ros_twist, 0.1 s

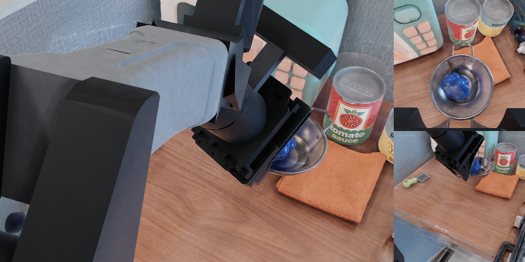R 322 45 69, 55 -17 -82, -30 -95 0, 32. Camera -38 -114 587, 55 34 -76, 53 -85 0

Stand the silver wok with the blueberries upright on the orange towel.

twist: {linear: {x: 0.043, y: -0.072, z: -0.008}, angular: {x: 0.00, y: -0.01, z: -0.32}}
gripper: {position: 0.000}
